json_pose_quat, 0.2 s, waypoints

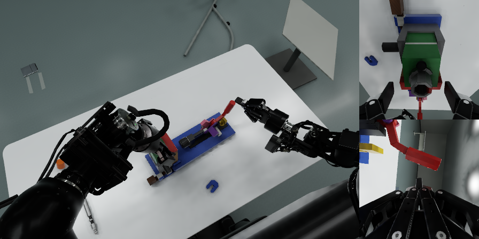R 421 -207 140, 91 41 -9, 5 9 99, 0. L 388 87 150, 3 -41 -91, 100 9 0, 81. Camera 136 167 847, 40 -20 -89, -45 -89 0
{"right": {"position": [0.421, -0.207, 0.140], "rotation": [0.383, 0.379, 0.632, 0.557], "gripper": 0.000}, "left": {"position": [0.388, 0.087, 0.150], "rotation": [0.156, 0.658, 0.722, -0.145], "gripper": 0.081}}

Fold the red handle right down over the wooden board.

{"right": {"position": [0.421, -0.208, 0.140]}, "left": {"position": [0.392, 0.101, 0.182], "rotation": [0.155, 0.659, 0.722, -0.146], "gripper": 0.078}}
